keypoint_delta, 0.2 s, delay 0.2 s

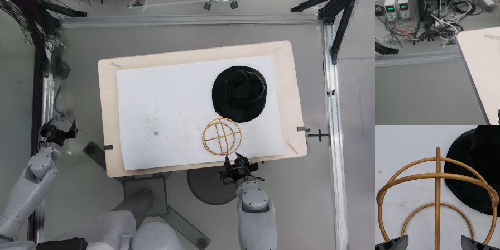R 170 1079 -14, -15 77 63, 97 -1 24, 32. L -533 1216 140, 2 59 81, 100 3 -5, 83. Camera 1391, 0 100 10, 100 0 0

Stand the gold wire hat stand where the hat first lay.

R490552545495500500504500502
